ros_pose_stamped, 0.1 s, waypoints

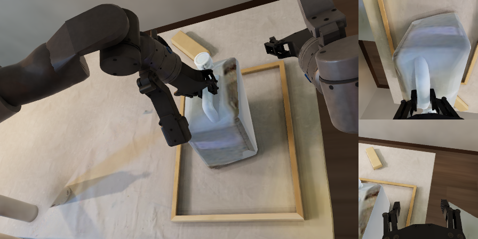R 525 -139 304, 79 31 -53, 37 -93 0, 72. L 466 44 227, 26 -11 -96, -18 97 -16, 22. Camera 142 -207 717, 41 48 -78, 22 -88 -43
right_pose: {position: {x: 0.5251, y: -0.1393, z: 0.3043}, orientation: {x: -0.861, y: -0.163, z: -0.474, w: 0.092}}
right_gripper: {position: 0.0720}
left_pose: {position: {x: 0.4663, y: 0.0440, z: 0.2267}, orientation: {x: -0.101, y: 0.984, z: -0.070, w: 0.126}}
left_gripper: {position: 0.0225}

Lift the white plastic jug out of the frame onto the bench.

right_pose: {position: {x: 0.5251, y: -0.1391, z: 0.3047}, orientation: {x: -0.861, y: -0.163, z: -0.474, w: 0.092}}
right_gripper: {position: 0.0724}
left_pose: {position: {x: 0.4667, y: 0.0439, z: 0.2362}, orientation: {x: -0.104, y: 0.985, z: -0.068, w: 0.123}}
left_gripper: {position: 0.0000}
